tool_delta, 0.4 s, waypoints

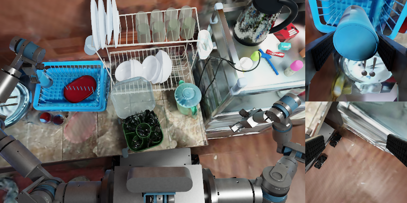R 425 1131 304, -2 98 21, 78 -12 61, 92. L -590 1040 517, -27 96 11, 12 15 -98, 57. Camera 1321, -1 94 34, 100 1 0

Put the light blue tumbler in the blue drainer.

R500500500 L522448514508501514486
